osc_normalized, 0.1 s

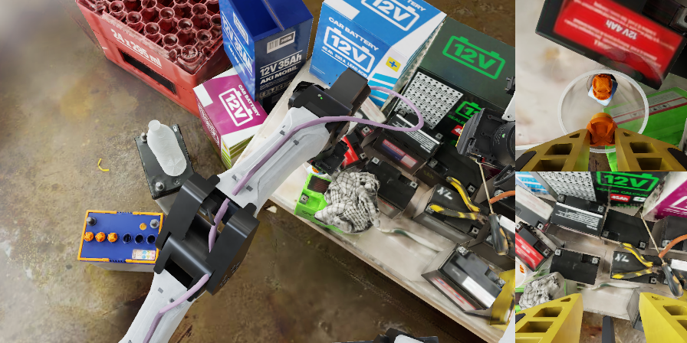R 301 -351 324, 37 -17 -92, -42 -91 0, 38. L 380 -138 122, 13 -14 -98, -68 -74 2, 17. Camera 69 0 892, 35 -2 -94, -6 -100 0

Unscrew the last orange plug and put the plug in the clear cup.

[0.000, 0.000, 0.000, 0.000, 0.000, 0.000, 0.22, -0.003, 0.001, -0.024, 0.000, 0.000, 0.000, 0.79]
